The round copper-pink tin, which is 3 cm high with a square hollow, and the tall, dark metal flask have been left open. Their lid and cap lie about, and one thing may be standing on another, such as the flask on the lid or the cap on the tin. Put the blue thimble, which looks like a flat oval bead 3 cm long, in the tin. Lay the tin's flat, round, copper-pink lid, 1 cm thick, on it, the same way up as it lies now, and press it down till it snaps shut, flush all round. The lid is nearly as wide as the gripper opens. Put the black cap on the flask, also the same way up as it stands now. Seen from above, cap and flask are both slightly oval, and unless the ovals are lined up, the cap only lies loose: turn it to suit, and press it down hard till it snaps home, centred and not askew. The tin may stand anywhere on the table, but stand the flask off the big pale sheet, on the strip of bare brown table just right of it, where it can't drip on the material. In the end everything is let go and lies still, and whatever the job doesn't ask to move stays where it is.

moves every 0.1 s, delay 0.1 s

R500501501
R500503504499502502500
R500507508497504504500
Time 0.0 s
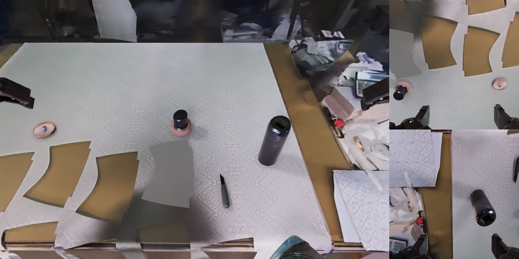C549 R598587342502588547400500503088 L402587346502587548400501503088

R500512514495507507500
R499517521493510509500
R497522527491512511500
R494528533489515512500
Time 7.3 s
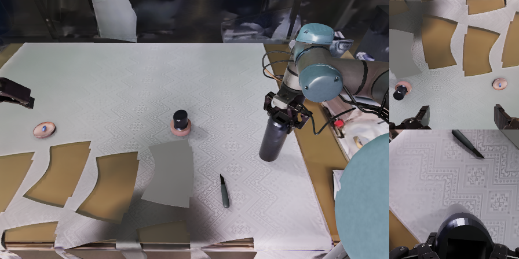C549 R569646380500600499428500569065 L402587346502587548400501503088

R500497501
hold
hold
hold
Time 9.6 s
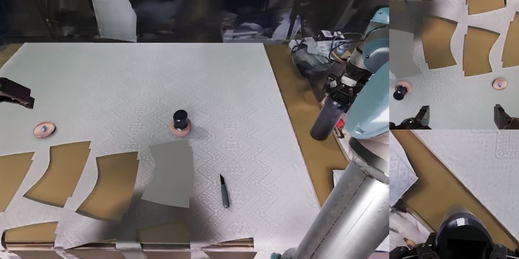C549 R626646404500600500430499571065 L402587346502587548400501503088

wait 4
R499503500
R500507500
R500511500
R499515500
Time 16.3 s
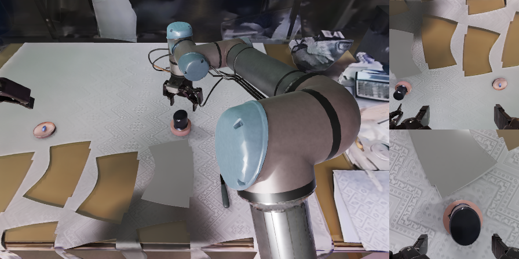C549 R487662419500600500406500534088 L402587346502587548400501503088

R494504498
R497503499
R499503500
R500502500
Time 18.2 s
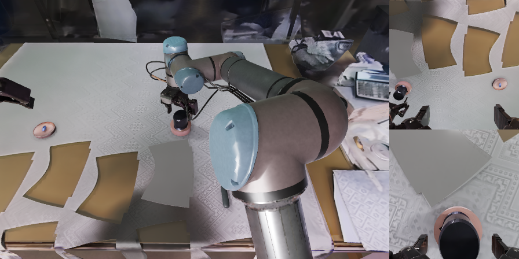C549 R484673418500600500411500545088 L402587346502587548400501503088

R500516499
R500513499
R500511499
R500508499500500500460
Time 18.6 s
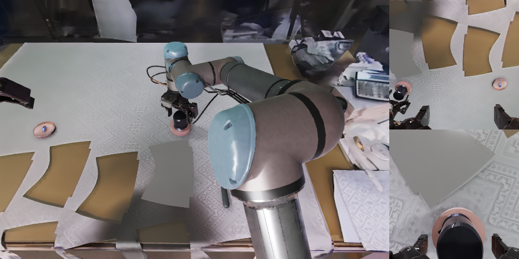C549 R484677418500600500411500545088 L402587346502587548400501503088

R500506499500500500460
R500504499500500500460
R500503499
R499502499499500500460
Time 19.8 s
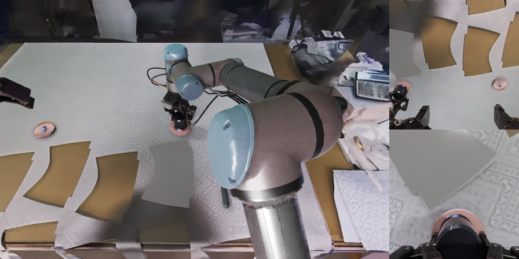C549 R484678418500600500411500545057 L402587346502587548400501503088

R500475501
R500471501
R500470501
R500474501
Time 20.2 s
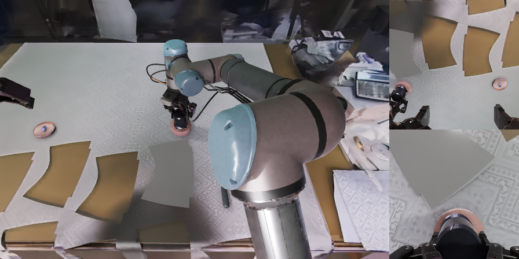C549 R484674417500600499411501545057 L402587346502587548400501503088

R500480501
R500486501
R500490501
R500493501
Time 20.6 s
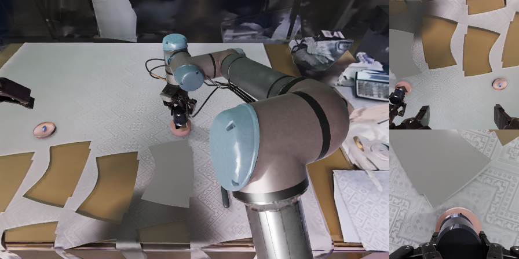C549 R484670417500600499411501545057 L402587346502587548400501503088

R500494501
R500496501
hold
hold
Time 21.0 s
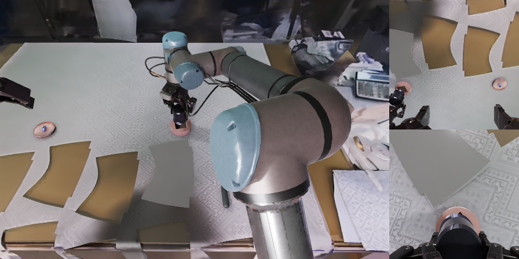C549 R484668418500600500410500545057 L402587346502587548400501503088

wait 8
R510499503500501500490
R538490512500503500490
R581478522500505500490
R632461531500508500490
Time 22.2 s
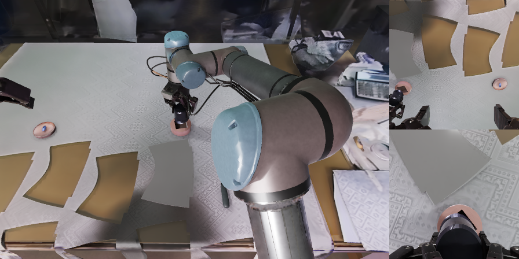C549 R487668419500600500411500545057 L402587346502587548400501503088

R617464526500507500490
R654455523500509500490
R618466514500507500490
R655456507500509500490
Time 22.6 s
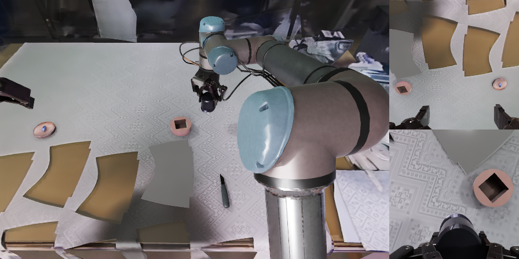C549 R517660426500600500414500551057 L402587346502587548400501503088

R620466502500507500490
R657456491500509500490
R621466490500507500490
R654458476500510500490
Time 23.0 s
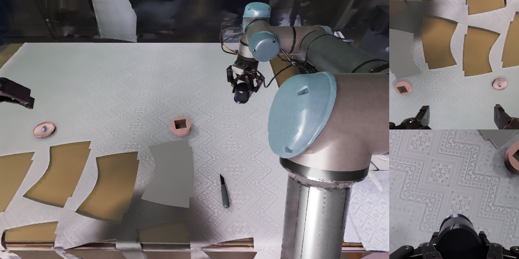C549 R550651428500600500418500557057 L402587346502587548400501503088

R618467478500507500490
R642461463500509500490
R607470469500507500490
R624465455500508500490
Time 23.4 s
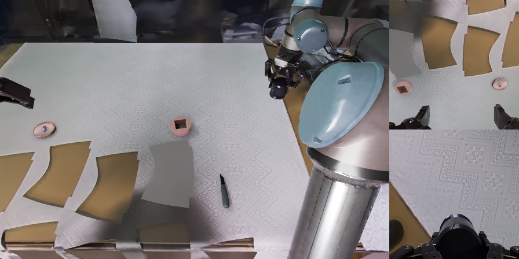C549 R582642424500600500422500562057 L402587346502587548400501503088

R592473463500506499490
R601471453500507499490
R595472451500507499490
R581476455500506500490
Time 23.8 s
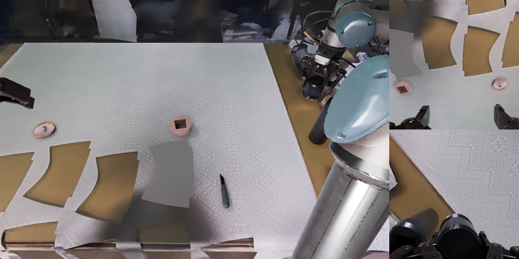C549 R608635415500600500426500567057 L402587346502587548400501503088

R558483466500505500490
R535489478
R518494488
R508496494
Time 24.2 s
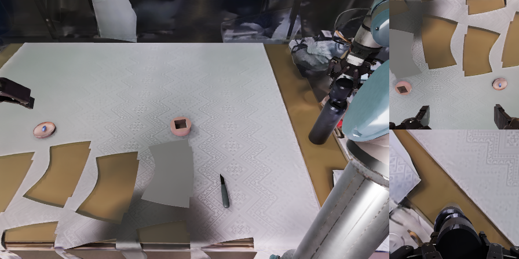C549 R624631407500600500429500570057 L402587346502587548400501503088

R503497497
R501498498
hold
hold
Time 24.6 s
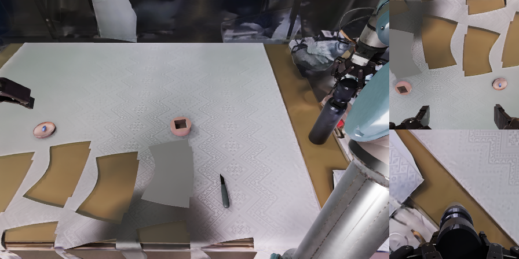C549 R626630405500600500429500571057 L402587346502587548400501503088

hold
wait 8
R500504500
R500507500
R500509500
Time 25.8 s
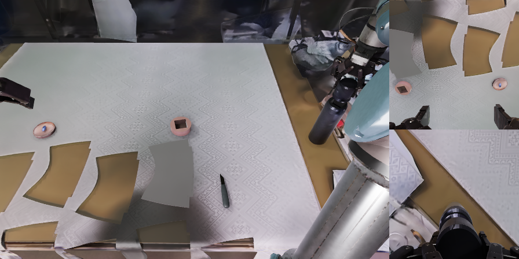C549 R625630405500600500429500571057 L402587346502587548400501503088

R500511500
R500511500
R500510500
R500509500
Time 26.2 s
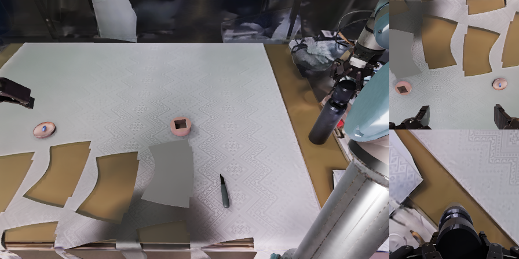C549 R625632406500600500429500571057 L402587346502587548400501503088

R500508500
R500508500
R500507500
R500507499
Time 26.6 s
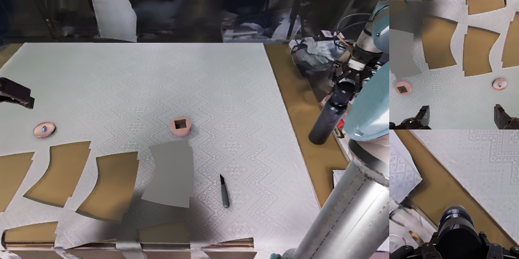C549 R625634406500600500429500571057 L402587346502587548400501503088

R500506499
R500506499
R500505499
R500505499
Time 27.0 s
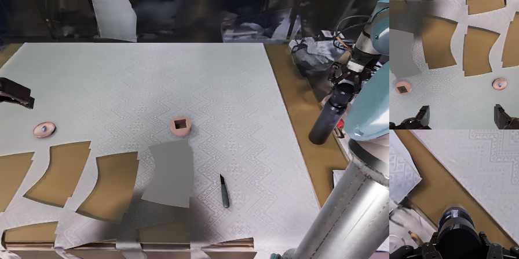C549 R625635406500600500429500571057 L402587346502587548400501503088

R500505500
R500505500
R500506500
R500506499
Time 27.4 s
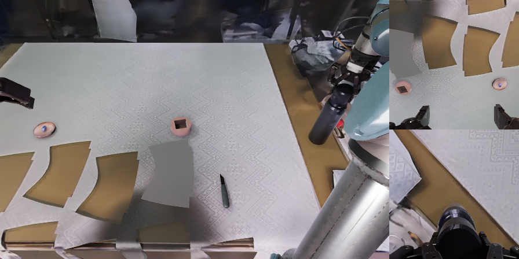C549 R625636406500600500429500571057 L402587346502587548400501503088

R500507499
R500507499
R500507499
R500505499
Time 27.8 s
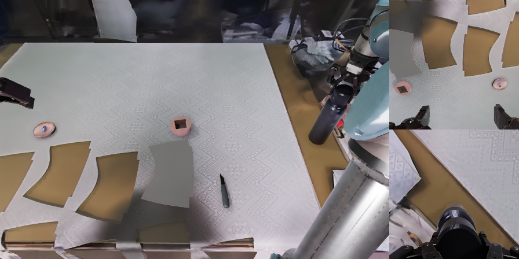C549 R625637406500600500429500571057 L402587346502587548400501503088

R500503499
R500503499
R500503499
R500503498
R499503498
R499503498
R499503498
R499503498
R499503498
R499503498
R500503498
R500503498
R500501498500500500531
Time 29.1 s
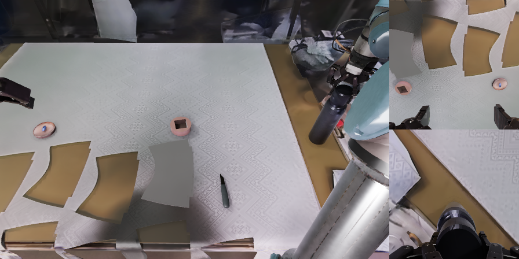C549 R626637406500600500429500571057 L402587346502587548400501503088

R500500498500500500531
R499500498500500500531
R499500498499500500531
R500496499499500500525
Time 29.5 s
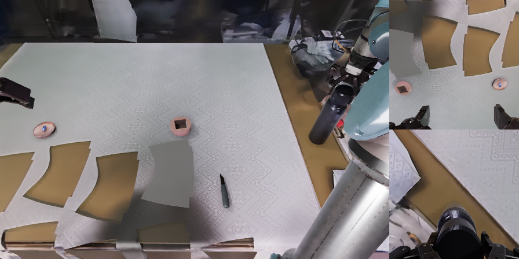C549 R625638406500600500429500571071 L402587346502587548400501503088

R500494499500500500509
R500488500
R500483500
R500478500
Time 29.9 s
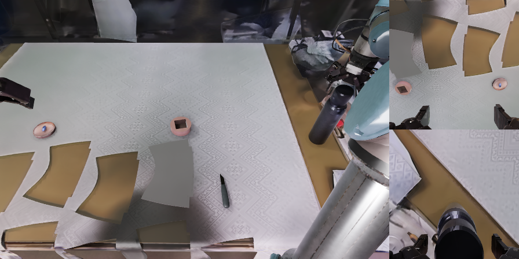C549 R625637405500600500429500571088 L402587346502587548400501503088

R500474500
R500473500
R500475500
R500475500
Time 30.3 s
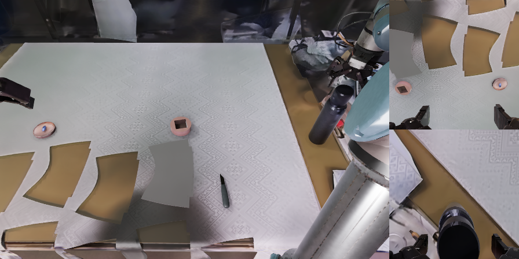C549 R625632406500600500429500571088 L402587346502587548400501503088

R500475500
R500474500
R500473500
R500472500
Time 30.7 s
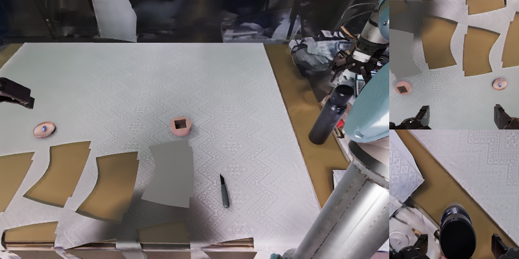C549 R625627406500600500429500571088 L402587346502587548400501503088

R500474499
R500480499
R500486499
R500492500
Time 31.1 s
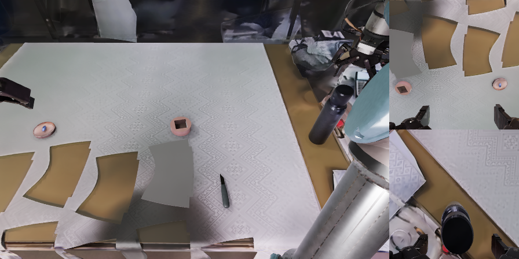C549 R625621406500600500429500571088 L402587346502587548400501503088

R500495500
R500497500
hold
hold
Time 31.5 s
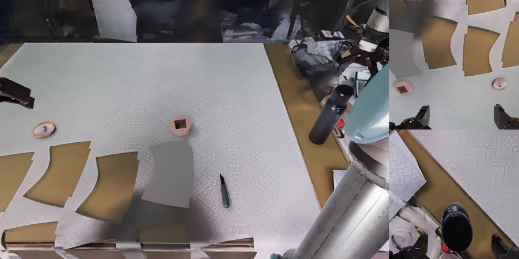C549 R625619406500600500429500571088 L402587346502587548400501503088

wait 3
L500500502
L499501509499499501500
L497503521497499501500
L495506535495498502500
L491511550492497503500
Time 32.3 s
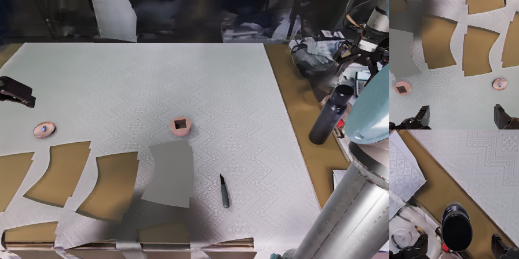C549 R625619406500600500429500571088 L402587347502588548400501502088

L486519565490497503500
L479528579488496504500
L471540590487496503500
L461553599486495503500
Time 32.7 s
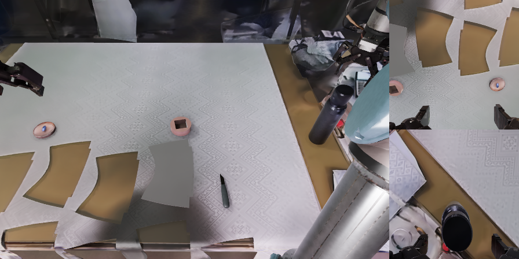C549 R625619406500600500429500571088 L399591362498591541400498500088

L451569604485495502500
L459558581488496501500
L450570581487495501500
L441583579487495500500
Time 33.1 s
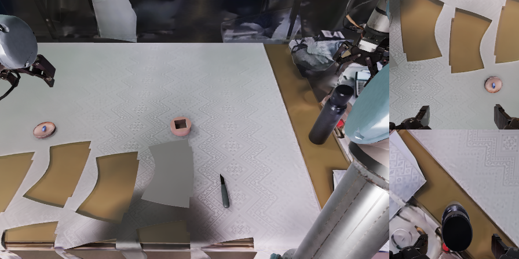C549 R625619406500600500429500571088 L389604384495595529400496496088

L451568561489496500500
L441584562488496499500
L433597560488496498500
L445580546490497498500
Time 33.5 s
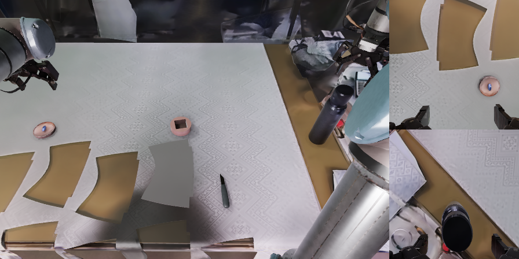C549 R625619405500600500429500571088 L376622401494598519400495493088

L437593544490496497500
L433601538490496497500
L446582529492497497500
L442589525492497497500
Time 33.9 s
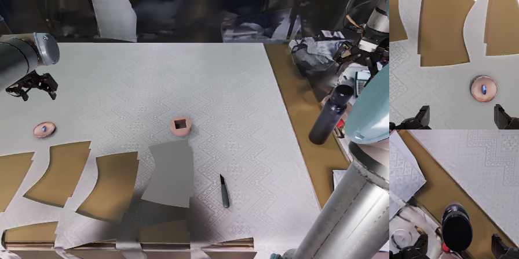C549 R625619405500600500429500571088 L361644412496599511401497490088

L443590519492497497500
L444590515492497497500
L450582510493497497500
L461564506495497497500
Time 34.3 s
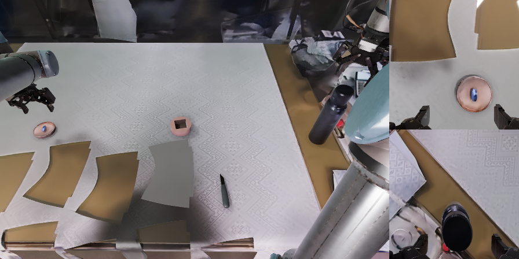C549 R625619406500600500429500571088 L347665417498600504401499488088

L474543503497498498500
L485526501
L492514501
L496507500
